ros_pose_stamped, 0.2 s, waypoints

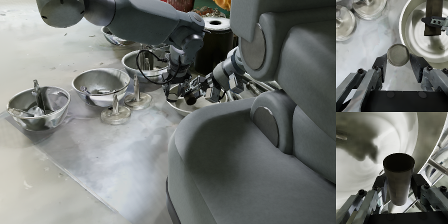R 427 50 37, 49 55 -67, -11 81 58, 36. L 334 137 111, 41 0 -91, 0 -100 0, 39. Camera -673 483 730, 80 -26 -54, -31 -95 0
right_pose: {position: {x: 0.4273, y: 0.0497, z: 0.0374}, orientation: {x: 0.030, y: 0.914, z: 0.309, w: 0.260}}
right_gripper: {position: 0.0361}
left_pose: {position: {x: 0.3336, y: 0.1370, z: 0.1107}, orientation: {x: 0.978, y: 0.000, z: 0.208, w: 0.002}}
left_gripper: {position: 0.0385}

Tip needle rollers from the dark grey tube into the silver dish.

right_pose: {position: {x: 0.4278, y: 0.0515, z: 0.0386}, orientation: {x: 0.030, y: 0.914, z: 0.310, w: 0.261}}
right_gripper: {position: 0.0239}
left_pose: {position: {x: 0.3336, y: 0.1370, z: 0.1107}, orientation: {x: 0.978, y: -0.001, z: 0.209, w: 0.002}}
left_gripper: {position: 0.0324}
